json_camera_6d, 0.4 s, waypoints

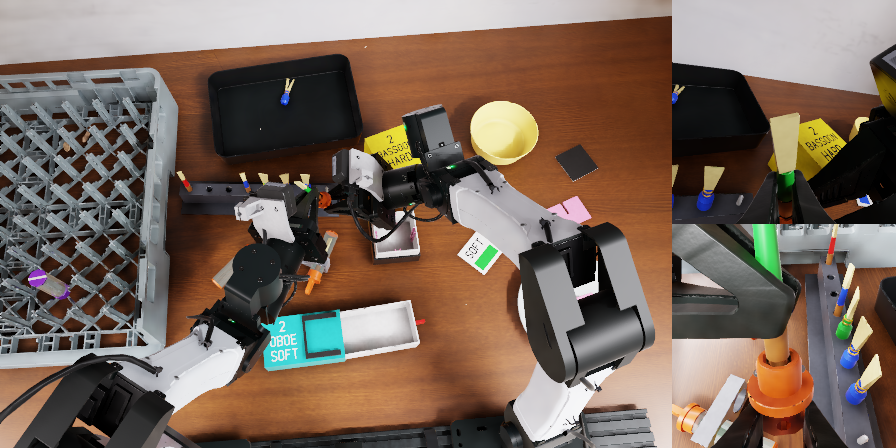R -5 -33 856, -88 17 45, -1 -94 35, 20. L -37 -40 811, 35 -80 48, 88 10 -46, 8. Camera 915, -1 -36 -93
{"right": {"position": [-0.005, -0.033, 0.856], "rotation": [-0.483, -0.303, -0.822, -0.006, -0.937, 0.349], "gripper": 0.020}, "left": {"position": [-0.037, -0.040, 0.811], "rotation": [-0.322, -0.585, -0.745, 0.880, 0.105, -0.463], "gripper": 0.008}}

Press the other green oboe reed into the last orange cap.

{"right": {"position": [-0.005, -0.033, 0.856], "rotation": [-0.482, -0.302, -0.822, -0.006, -0.937, 0.348], "gripper": 0.016}, "left": {"position": [-0.036, -0.039, 0.814], "rotation": [-0.321, -0.586, -0.744, 0.880, 0.106, -0.463], "gripper": 0.002}}
